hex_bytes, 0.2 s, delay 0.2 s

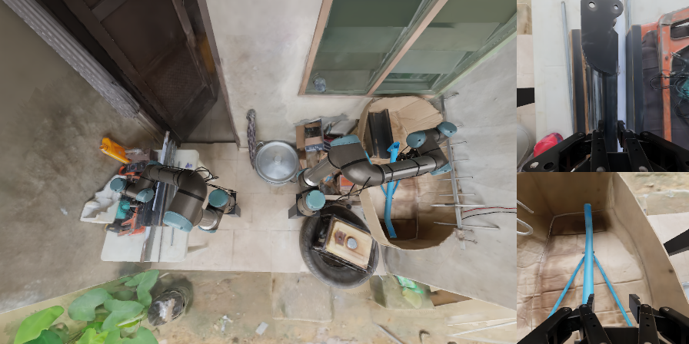R 865 1061 400, -2 98 -21, -99 0 10, 56. L -723 1205 235, -1 100 0, -100 -1 4, 24. Camera 1351, -1 95 32, 100 1 0

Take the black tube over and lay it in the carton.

7EA87577F7FA8008175E07EE7F5716800800800FF7
